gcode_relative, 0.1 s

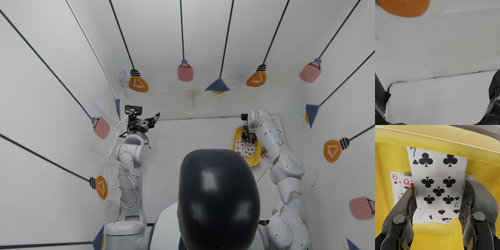R 525 -304 31, -4 3 -100, -5 -100 -3, 51. L 556 246 339, 95 -14 -26, -14 -99 2, 120. Camera 15 35 1258, 45 1 -89, -2 -100 -2

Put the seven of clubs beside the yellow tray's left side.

T1 G91 G1 X-2.1 Y4.0 Z18.3 A-0.1 B0.1 C-0.2 S48.4
